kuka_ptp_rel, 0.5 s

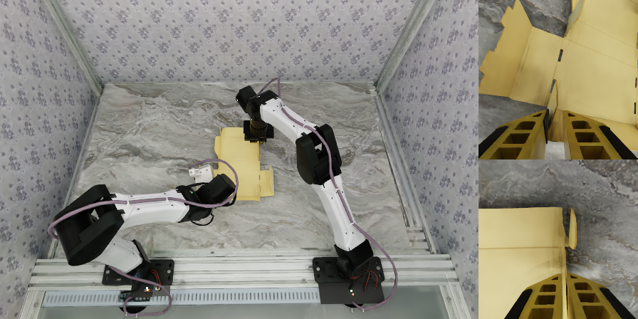R joints 31 142 125 -66 6 32, 449 -61 27, 17 -3 -99, -4 -100 3, 1. L joints -58 83 37 -15 -25 -66, 233 86 44, 59 -13 -79, 19 -94 29, 12. Camera -186 15 942, 52 -1 -86, -1 -100 0

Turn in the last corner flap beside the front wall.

R: GRIP(0.0)
L: PTP_REL {A1 -4.22, A2 2.48, A3 -1.33, A4 4.12, A5 -7.08, A6 13.22}
L: GRIP(3.0)
